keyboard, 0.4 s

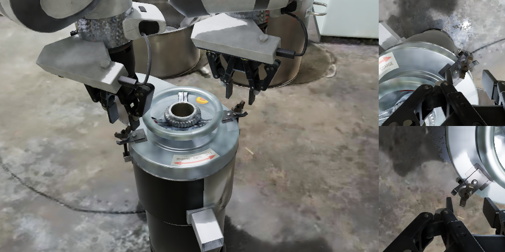R 95 436 595, 3 100 1, -88 2 47, 44. L -126 434 520, 2 100 0, -88 2 47, 44. Camera 428, -1 66 76, 100 1 0

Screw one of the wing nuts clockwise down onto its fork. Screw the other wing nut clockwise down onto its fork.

R> q45 x1 L> q45
